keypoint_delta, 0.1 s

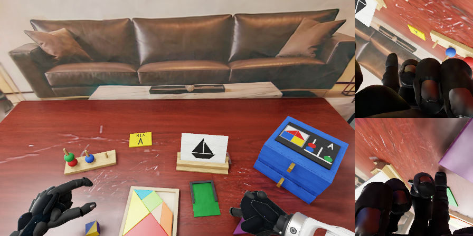R 205 607 207, 1 100 0, 47 0 -89, 62, tips -71 -117 166, -43 -190 170, -30 -151 102, -14 -149 95, -3 -130 70. L -223 486 225, 87 30 39, -42 3 91, 49, tips -38 126 204, -19 177 195, -1 133 118, 2 131 100, 14 126 83. Camera 616, 0 68 73, 100 0 0

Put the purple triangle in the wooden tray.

R501505500497499503502499495t499501500i500500500 L500500500498500504502500496t500500500i500500500m500500500l500500500
